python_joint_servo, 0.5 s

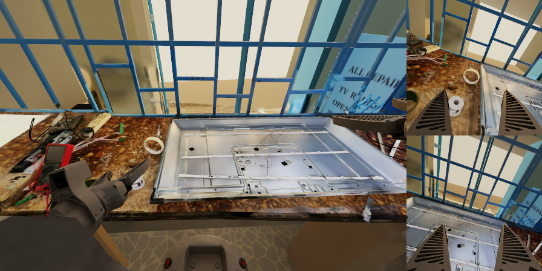R joints -129 -36 108 -168 124 -72 -27, 113 -346 372, 93 -3 -38, 9 -95 30, 119. L joints 166 42 -17 -162 -51 -4 35, 125 248 170, 93 -2 -36, 10 -94 31, 119. Base. Camera -218 26 545, 81 -1 -59, 0 -100 1
right.servo_j([-2.249, -0.634, 1.877, -2.930, 2.161, -1.258, -0.468])
right.gripper.move(0.119)
left.servo_j([2.901, 0.737, -0.298, -2.832, -0.889, -0.070, 0.604])
left.gripper.move(0.119)
base.move(0.000, 0.000, 0.000)

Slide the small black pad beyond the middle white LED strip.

base.move(0.025, -0.005, 0.010)
